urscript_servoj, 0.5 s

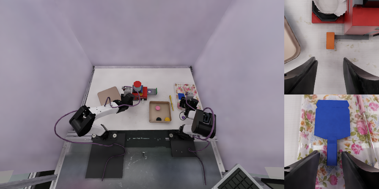R joints -20 79 13 33 -15 -9, 300 -375 30, 86 -5 -51, -6 -100 -1, 35. L joints -45 81 41 -10 -32 -32, 284 132 78, 76 0 -65, -1 -100 -1, 45. Camera -164 14 945, 51 -1 -86, 0 -100 1
servoj([-0.3474, 1.3774, 0.2185, 0.5844, -0.2552, -0.1486]) # right
rq_move(152) # right
servoj([-0.7811, 1.4185, 0.7070, -0.1700, -0.5625, -0.5522]) # left
rq_move(123) # left

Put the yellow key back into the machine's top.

servoj([-0.2926, 1.1714, 0.4553, 0.0222, -0.1983, -0.1453]) # right
rq_move(150) # right
rq_move(122) # left
